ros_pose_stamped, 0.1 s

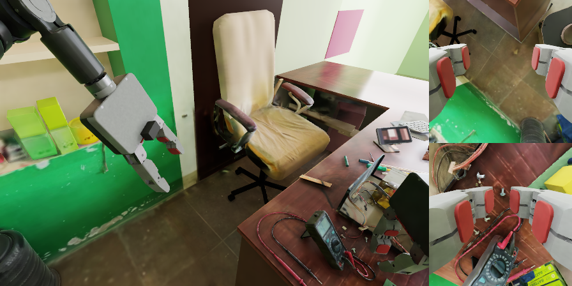R 345 -456 28, 1 0 -100, -99 13 -1, 32. L 501 125 216, 18 -33 -93, -93 24 -27, 106. Base. Camera 73 2 607, 82 0 -58, 0 -100 0
right_pose: {position: {x: 0.3447, y: -0.4557, z: 0.0283}, orientation: {x: -0.658, y: 0.753, z: -0.001, w: 0.004}}
right_gripper: {position: 0.0325}
left_pose: {position: {x: 0.5010, y: 0.1253, z: 0.2158}, orientation: {x: 0.585, y: -0.788, z: 0.192, w: 0.027}}
left_gripper: {position: 0.1060}
base: {forward: 0.0000, left: 0.0000, turn_left: 0.000}

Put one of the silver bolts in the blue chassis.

right_pose: {position: {x: 0.3448, y: -0.4554, z: 0.0269}, orientation: {x: -0.658, y: 0.753, z: 0.001, w: 0.003}}
right_gripper: {position: 0.0294}
left_pose: {position: {x: 0.5010, y: 0.1252, z: 0.2158}, orientation: {x: 0.584, y: -0.788, z: 0.192, w: 0.027}}
base: {forward: -0.0002, left: -0.0001, turn_left: 0.000}
